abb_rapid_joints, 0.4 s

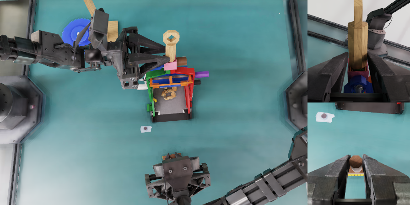R joints 35 40 -14 -39 87 124, -141 -23 70, 70 13 -70, 18 -98 -1, 14. L joints 17 7 47 20 -55 -29, 87 -5 221, 4 -100 2, -95 -3 31, 21. Camera -156 -7 792, 22 4 -97, 0 -100 -5
T_ROB_R: MoveAbsJ [35.5,40.5,-13.5,-39.0,87.0,123.7], vmax, fine, tool0;
T_ROB_R: g_MoveTo 13.5;
T_ROB_L: MoveAbsJ [17.1,6.8,47.3,19.8,-55.4,-28.6], vmax, fine, tool0;
T_ROB_L: g_MoveTo 21.1;

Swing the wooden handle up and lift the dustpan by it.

T_ROB_R: MoveAbsJ [35.5,40.8,-13.5,-39.0,87.1,124.1], vmax, fine, tool0;
T_ROB_R: g_MoveTo 0.0;
T_ROB_L: g_MoveTo 0.0;
